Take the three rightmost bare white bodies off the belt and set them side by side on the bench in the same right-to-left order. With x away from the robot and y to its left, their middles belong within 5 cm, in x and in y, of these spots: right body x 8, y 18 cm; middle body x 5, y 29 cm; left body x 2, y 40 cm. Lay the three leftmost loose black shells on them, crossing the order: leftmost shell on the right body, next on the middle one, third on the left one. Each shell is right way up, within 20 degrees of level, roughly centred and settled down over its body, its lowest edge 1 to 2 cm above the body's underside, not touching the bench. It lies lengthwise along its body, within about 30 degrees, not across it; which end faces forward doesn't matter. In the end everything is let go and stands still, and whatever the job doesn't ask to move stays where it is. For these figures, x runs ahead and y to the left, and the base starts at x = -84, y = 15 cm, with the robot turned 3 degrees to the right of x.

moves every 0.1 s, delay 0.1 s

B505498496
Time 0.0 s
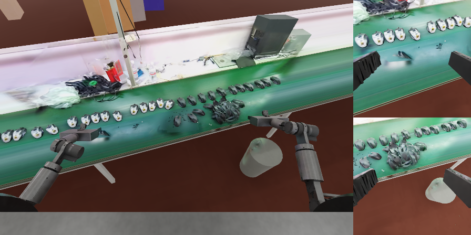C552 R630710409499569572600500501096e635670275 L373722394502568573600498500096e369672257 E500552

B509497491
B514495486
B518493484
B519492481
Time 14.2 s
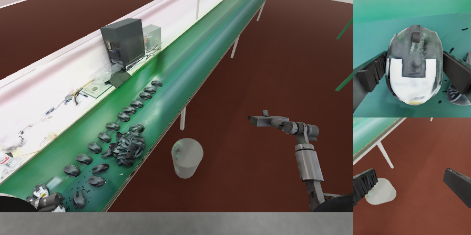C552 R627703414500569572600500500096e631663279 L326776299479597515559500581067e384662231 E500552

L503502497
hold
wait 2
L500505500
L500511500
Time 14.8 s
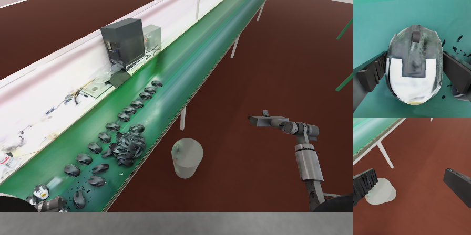C552 R627703414500569572600500500096e631663279 L328778296479597515558500582067e387662231 E500552

L500511501
L500506501500500500514
L500501500500500500508
hold
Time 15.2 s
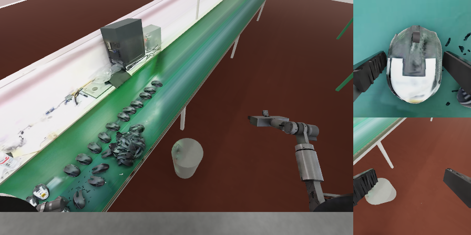C552 R627703414500569572600500500096e631663279 L328781296479597515558500582076e387663233 E500552

hold
hold
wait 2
L500491500
L500482500
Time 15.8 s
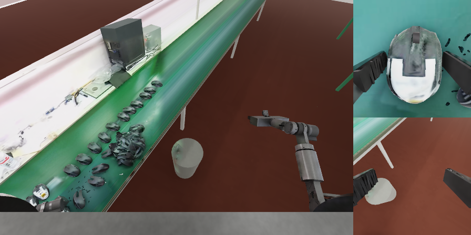C552 R627703414500569572600500500096e631663279 L328780297479597515558500582075e387662232 E500552

L495474503
L490467507
L488475509500502500500
L487485509e485500498
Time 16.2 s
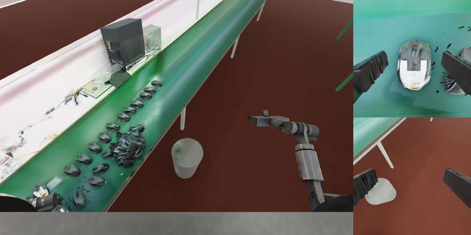C552 R627703414500569572600500500096e631663279 L325768299480597515558500581075e386661229 E500552

L492493505
L498499501
hold
hold
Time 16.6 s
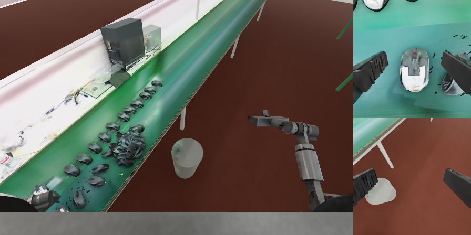C552 R627703414500569572600500500096e631663279 L323766300480597515559500581075e381662231 E500552

hold
L495502505e496502505
L481507517500502501500e484506518
L464511531500503501500e470510534
L450511540500503501500e458510546
L440507544e452506552
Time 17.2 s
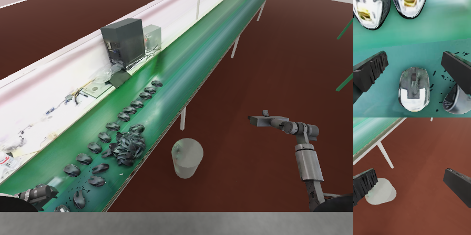C552 R627703414500569572600500500096e631663279 L309771312479597515562501579075e371664242 E500552

L437501542e451501553
L442496536e455496548
L454494527501499499500e465493537
L472494516e478495522
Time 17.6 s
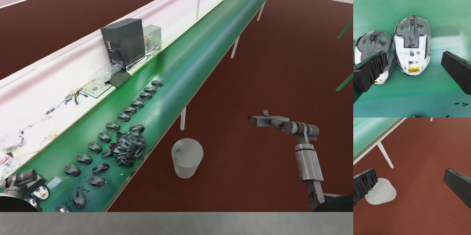C552 R627703414500569572600500500096e631663279 L285771327480597515562500579075e354665260 E500552

L490497506e492498508
L498500501
hold
hold
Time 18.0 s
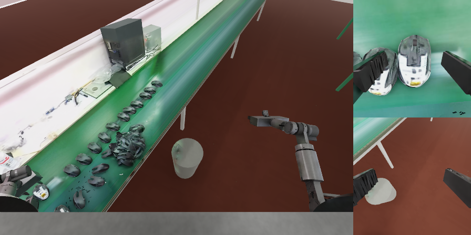C552 R627703414500569572600500500096e631663279 L282770328480597516561500579075e350663264 E500552

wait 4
L499505503
L497510506
L496510507
L498505504
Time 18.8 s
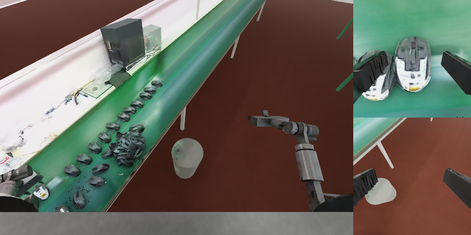C552 R627703414500569572600500500096e631663279 L281773330480597516562500579075e349663267 E500552

L499507502
L498511502
L498510502500499500500
L499507501
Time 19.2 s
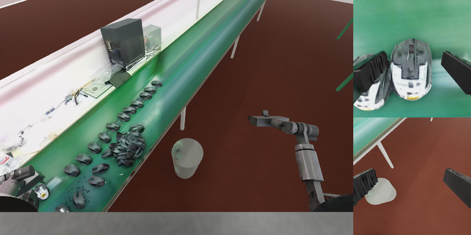C552 R627703414500569572600500500096e631663279 L281778331480597516561500579075e347662271 E500552

L500503501
hold
L502499502
L503499504
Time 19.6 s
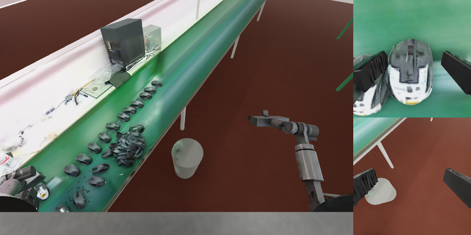C552 R627703414500569572600500500096e631663279 L281778332480597516561500579075e346662272 E500552

L504500505
L504500505
L504500505
L504500505
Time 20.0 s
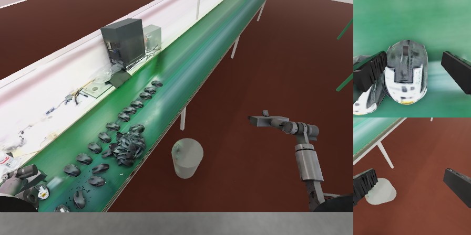C552 R627703414500569572600500500096e631663280 L282778333480597516561500579075e347662273 E500552

L503500503
hold
L499495498
L498490496
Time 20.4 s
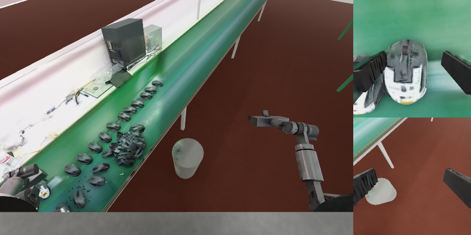C552 R627703414500569572600500500096e631663279 L283777335480597516561500579075e348662273 E500552

L497488495
L496487494
L497492496
L499499499
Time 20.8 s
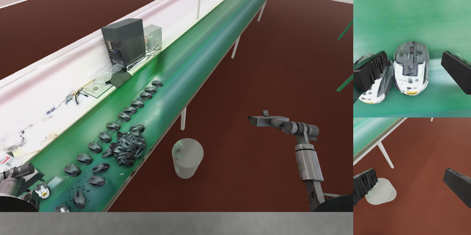C552 R627703414500569572600500500096e631663279 L281772333480597516561500579075e349663270 E500552

hold
hold
hold
L500505500
L499511499
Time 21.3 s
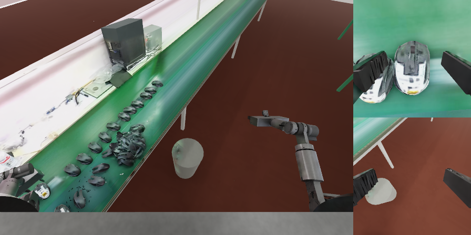C552 R627703414500569572600500500096e631663279 L281774332480597516561500579075e348663270 E500552

L498513499500501500500
L499507499
L500507499
L500512500
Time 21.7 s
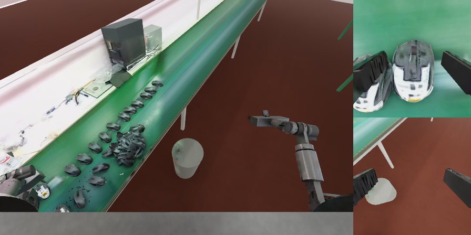C552 R627703414500569572600500500096e631663279 L281778332480597516562500579075e346662272 E500552

L500513500
L500507500
L500501500500500500495
L500500500500500500495
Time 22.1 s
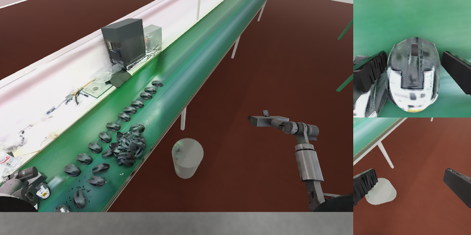C552 R627703414500569572600500500096e631663279 L281781332480597516562500579073e345661274 E500552

L500500500500500500493
L500500500500500500493
L500500500500500500493
L500500500500500500493
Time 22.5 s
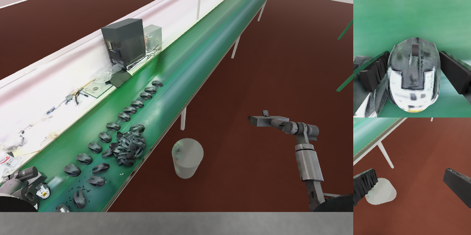C552 R627703414500569572600500500096e631663279 L281781332480597516562500579064e345661275 E500552

L500500500500500500493
L500500500500500500495
L500500500500500500495
L500489500500500500506
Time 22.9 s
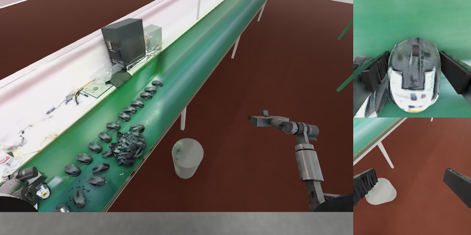C552 R627703414500569572600500500096e631663279 L281782332480597516562500579063e346661274 E500552

L500478500
L505471492
L510465484500499500500
L515469475
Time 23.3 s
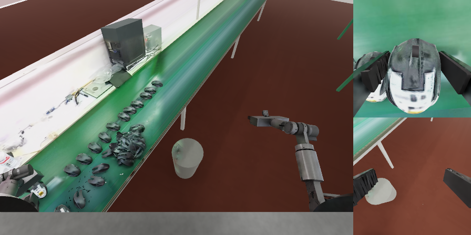C552 R627703414500569572600500500096e631663279 L282770330480597516561500579063e350663265 E500552

L518474470500499500500
L519475468500498500500
L519474469
L515480475500499500500
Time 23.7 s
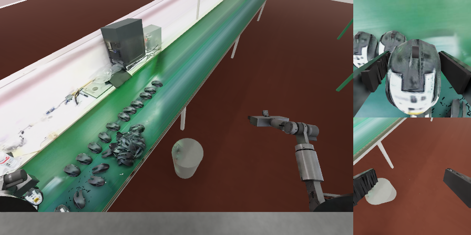C552 R627703414500569572600500500096e631663279 L290758317480597515560500580062e359665249 E500552

L511486481
L506493490
L501499498
hold
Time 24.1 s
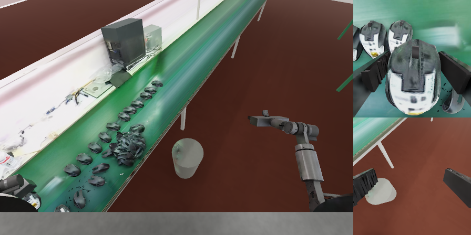C552 R627703414500569572600500500096e631663279 L294753311480597515559500581062e364664240 E500552

hold
L503506493499499501500e501499493
L513519476e504494474
L526533454499500502500e507487453
L536540435e508479441
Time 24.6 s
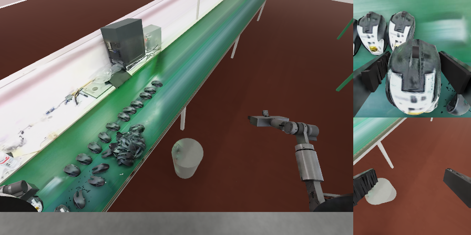C552 R627703414500569572600500500096e631663279 L298759304478596515558501581062e365662233 E500552

L543538426499500499500e508475440
L541528433500499497500e507475450
L528516454e504482469
L510505481e501493489
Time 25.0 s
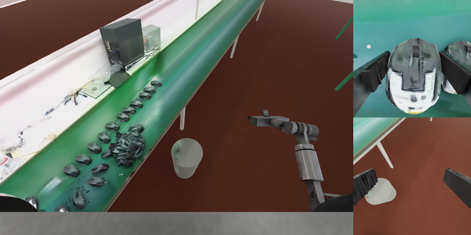C552 R627703414500569572600500500096e631663279 L314772277479597515557500582062e368653211 E500552

L502501496
hold
hold
hold
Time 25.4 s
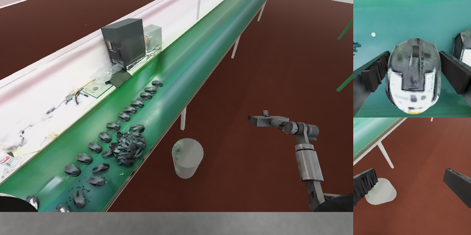C552 R627703414500569572600500500096e631663279 L316773274479597515557500582062e368652209 E500552

L500506500
L500512500
L499511500
L500511500
L500512501
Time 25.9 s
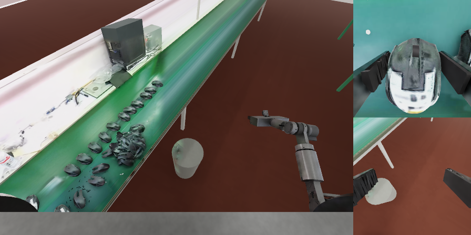C552 R627703414500569572600500500096e631663279 L316778274479597515557500582063e368653211 E500552

L500511500
L500505500500500500514
L500501500500500500510
hold
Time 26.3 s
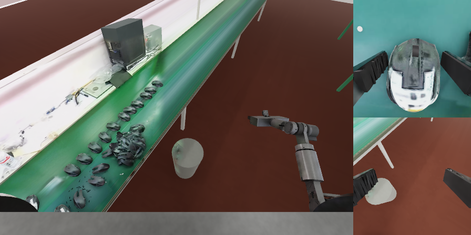C552 R627703414500569572600500500096e631663279 L316781274479597515557500582073e368654213 E500552

hold
hold
L499490501
L499481501
L496474503500502500500
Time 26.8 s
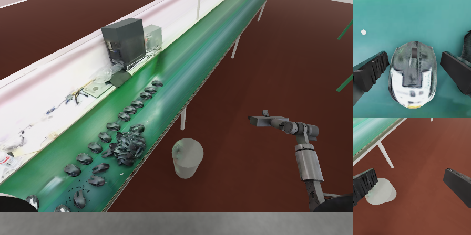C552 R627703414500569572600500500096e631663279 L315778274479597515557500582073e367653212 E500552

L492468507500505500500
L489476509500506500500
L487486509499506500500
L492493506500504500500
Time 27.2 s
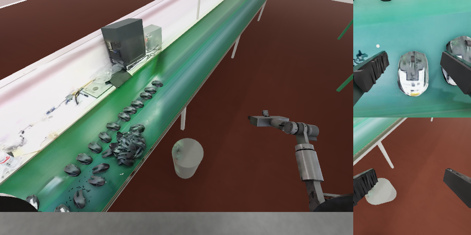C552 R627703414500569572600500500096e631663279 L312767278480597516563500578073e362650207 E500552

L498498501
hold
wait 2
L493503507500501500500e495504508
L475511526499504500500e481513528
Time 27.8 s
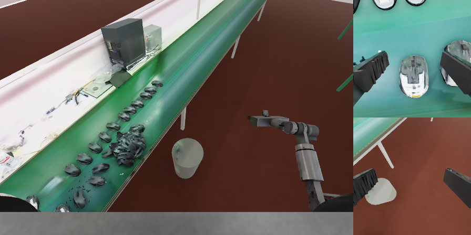C552 R627703414500569572600500500096e631663279 L310766279481597516565500576073e358650209 E500552

L453515547499507501500e464519552
L437510561500507501500e454516565
L433502562501505500500e453510568
L440494553502504500500e461502558
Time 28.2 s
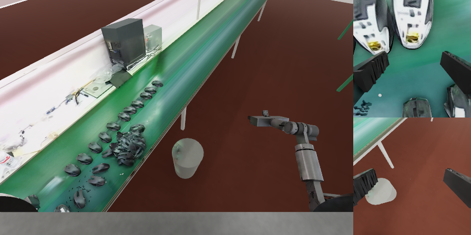C552 R627703414500569572600500500096e631663279 L285772302483597517573501569073e343656231 E500552

L461492533e476499536
L485495513e491499513
L497499503
hold
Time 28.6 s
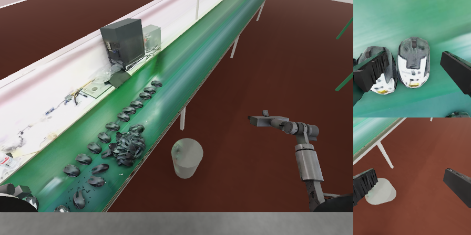C552 R627703414500569572600500500096e631663279 L276770311483597518574500568073e335656243 E500552

hold
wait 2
L500506500
L499512500
L498513501
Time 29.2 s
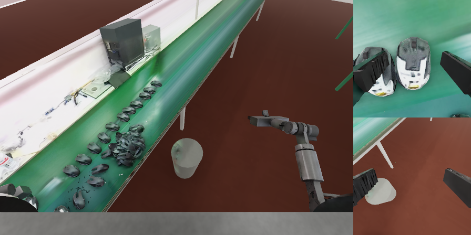C552 R627703414500569572600500500096e631663279 L275772311483597518574500568073e335656245 E500552

L498512501
L499512500
L500512500
L500512501
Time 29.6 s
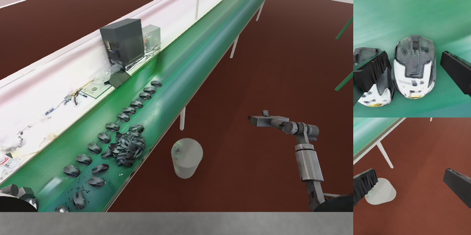C552 R627703414500569572600500500096e631663279 L275778311483597518574500568073e334657250 E500552

L500512501
L500506500500500500495
L500501500500500500495
L500500500500500500493
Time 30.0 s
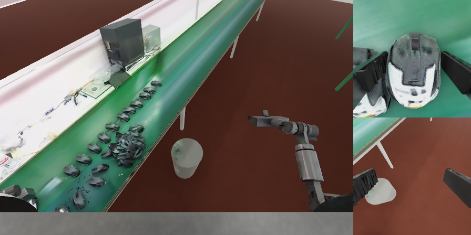C552 R627703414500569572600500500096e631663279 L275781311483597518574500568068e334657253 E500552

L500500500500500500493
L500500500500500500493
L500500500500500500495
L500500500500500500495
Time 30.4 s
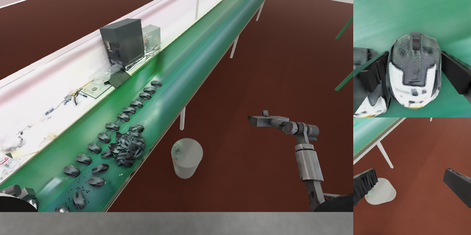C552 R627703414500569572600500500096e631663279 L275781311483597518574500568065e334657252 E500552

L500489500500500500506
L500478500
L503471490500499500500
L507465481500497500500
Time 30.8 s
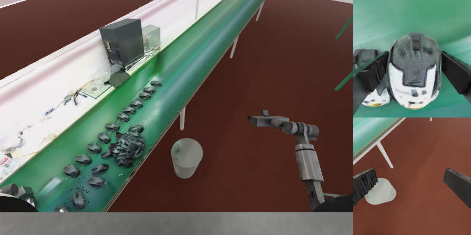C552 R627703414500569572600500500096e631663279 L275775311483597519573500568065e335656247 E500552

L511469472500495500500
L514474467500494500500
L515475466500494500500
L515474466500494500500
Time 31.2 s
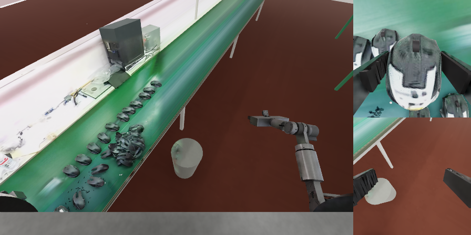C552 R627703414500569572600500500096e631663279 L280761299482597517568500574064e340654228 E500552

L512479472499495500500
L509485479500496500500
L505493489
L501499497
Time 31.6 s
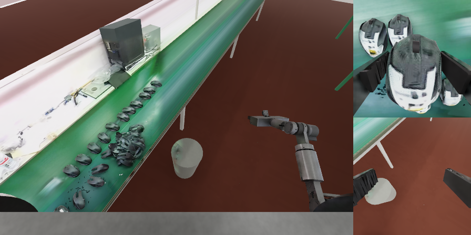C552 R627703414500569572600500500096e631663279 L285753288480597516563500578064e346651216 E500552

hold
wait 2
L502508491e508502498
L509526466501498500500e529505492
L522545438501496500500e550507487
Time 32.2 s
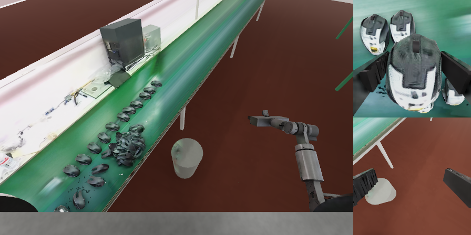C552 R627703414500569572600500500096e631663279 L286758282480596517562499578064e353651214 E500552

L537553420500495499500e560505487
L544547420498495499500e556502489
L535530445498496500500e537500494
L516511478e515499497
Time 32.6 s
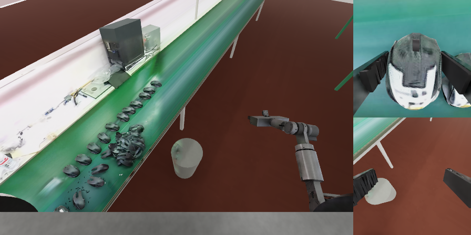C552 R627703414500569572600500500096e631663279 L299775253479597515557500582064e371653210 E500552

L503502496
hold
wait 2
L500506500
L500512500
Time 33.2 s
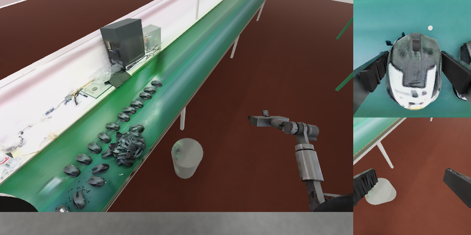C552 R627703414500569572600500500096e631663279 L302778250479597514556500583065e373653209 E500552

L501511501
L500505501500500500514e490498497
L500501500500500500508e491496495
hold
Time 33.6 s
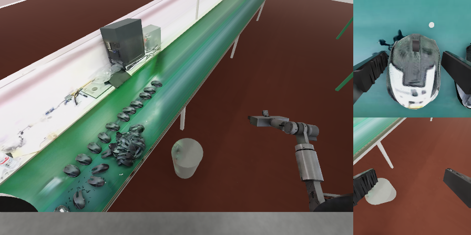C552 R627703414500569572600500500096e631663279 L302781250479597514556500583074e371653210 E500552

hold
hold
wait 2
L500489500
L500478500
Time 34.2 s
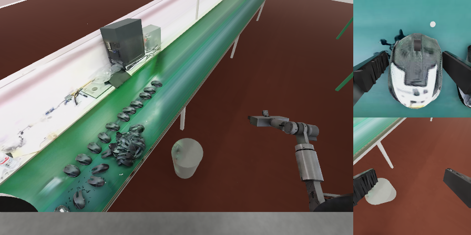C552 R627703414500569572600500500096e631663279 L302779250479597514556500583073e371652208 E500552

L505471507499504498500
L511466514498507496500
L516469521498509494500
L520473526497511492500
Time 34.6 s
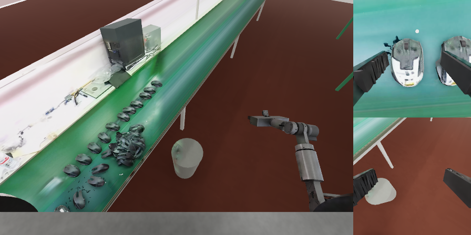C552 R627703414500569572600500500096e631663279 L306767255485598513562499578073e371648203 E500552

L515478522497510494500
L511484517499507496500
L506492509500503498500
L500498502
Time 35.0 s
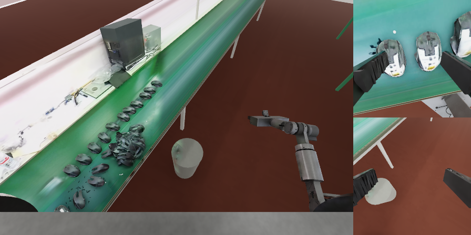C552 R627703414500569572600500500096e631663279 L312759263495599512571496570073e366647202 E500552

hold
hold
L514508516499502498500e500507510
L548523556498506493500e499523536
L577530595498509490500e500536563
